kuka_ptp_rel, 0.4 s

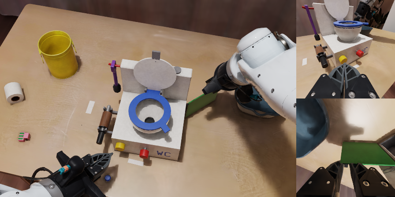R joints -5 -66 -26 -50 -104 -37 -28, 605 -112 73, 25 30 -92, -76 65 0, 10. L joints 32 -24 35 -126 -52 -20 46, 328 102 76, 79 -44 -42, -49 -87 0, 0. Camera 93 -59 809, 49 12 -86, 24 -97 0

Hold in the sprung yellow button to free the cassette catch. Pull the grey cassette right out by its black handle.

R: PTP_REL {A1 0.06, A2 0.03, A3 0.07, A4 -0.38, A5 0.83, A6 -0.36, A7 0.55}
R: GRIP(23.2)
